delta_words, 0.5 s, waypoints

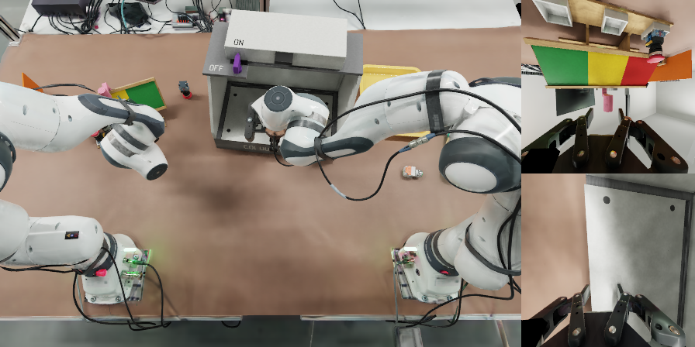R 43 942 487, 2 98 20, 12 -20 97, 56. L -517 834 565, -59 18 79, -80 -1 -60, 53. Camera 1042, -1 94 35, 100 1 0

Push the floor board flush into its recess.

R right 4 up 2 near 2 cw 1 close 1
